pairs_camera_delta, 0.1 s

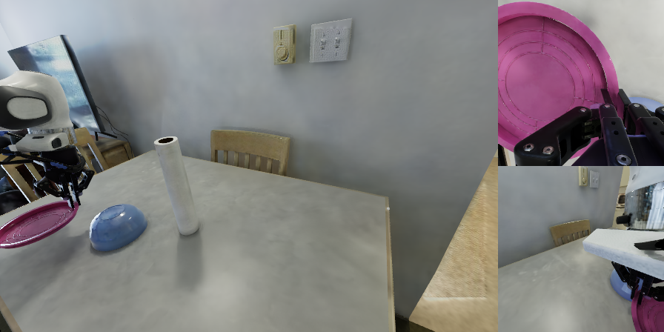R -515 105 599, 0 95 32, 53 -27 80, 10. Camera 429, -8 -89 -45

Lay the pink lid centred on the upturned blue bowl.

position x=+37 y=-24 z=+8 rotation rx=-0.5 ry=-9.1 rz=-3.8 grip=-10
